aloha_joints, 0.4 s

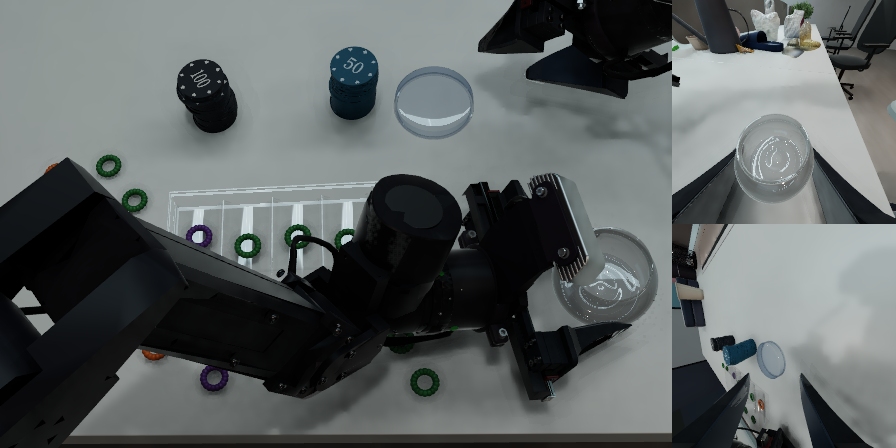R joints 12 123 93 -32 -36 26, 471 -97 53, 22 66 -72, 0 -74 -68, 55. L joints -49 125 58 45 27 14, 289 -144 19, 19 -92 -35, -98 -20 0, 75. Camera 5 3 685, 45 6 -89, 0 -100 -7
[-0.851, 2.178, 1.004, 0.778, 0.473, 0.238, 0.86, 0.214, 2.139, 1.623, -0.560, -0.636, 0.448, 0.63]

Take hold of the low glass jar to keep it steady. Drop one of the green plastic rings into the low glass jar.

[-0.851, 2.178, 1.004, 0.778, 0.473, 0.238, 0.39, 0.216, 2.133, 1.620, -0.568, -0.634, 0.446, 0.64]
